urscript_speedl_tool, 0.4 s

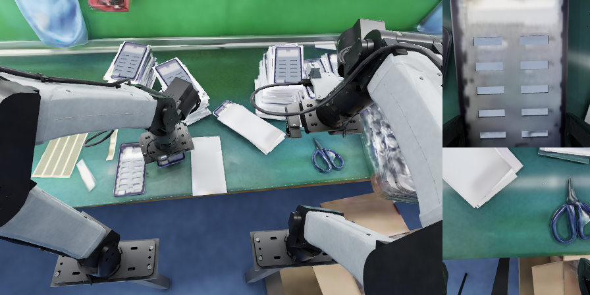R 214 398 317, -3 96 29, 99 0 12, 98. L -122 530 341, -11 95 28, 93 0 38, 75. Camera 562, 3 83 56, 100 -4 0

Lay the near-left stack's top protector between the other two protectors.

speedl(in_tool([0.000, 0.000, 0.000, 0.00, 0.00, 0.00]), a=5) # right
rq_move(0) # right
speedl(in_tool([-0.082, -0.015, -0.017, -0.10, 0.01, 0.32]), a=5) # left
rq_move(76) # left
